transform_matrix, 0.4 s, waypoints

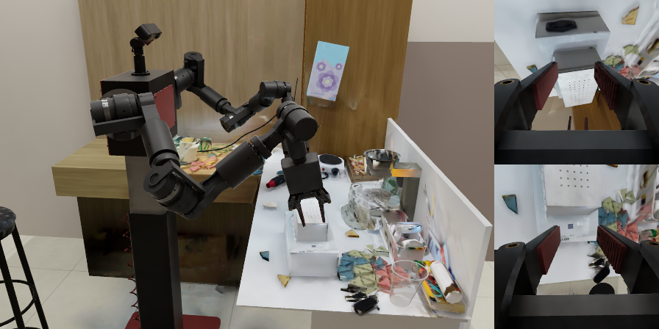R 561 -416 191, 22 30 -93, 97 4 25, 49. L 535 -157 185, 19 -51 -84, 98 8 18, 50. Camera 485 -1493 745, -10 93 -34, 99 11 0
right matrix: -0.110 0.969 0.223 0.561 0.953 0.039 0.299 -0.416 0.281 0.246 -0.928 0.191; gripper: 0.049
left matrix: 0.029 0.981 0.193 0.535 0.855 0.075 -0.513 -0.157 -0.517 0.180 -0.837 0.185; gripper: 0.050

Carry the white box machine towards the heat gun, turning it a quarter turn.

right matrix: -0.140 0.965 0.220 0.564 0.952 0.070 0.298 -0.410 0.272 0.252 -0.929 0.165; gripper: 0.052
left matrix: 0.038 0.979 0.198 0.542 0.848 0.074 -0.525 -0.159 -0.529 0.188 -0.827 0.163; gripper: 0.051
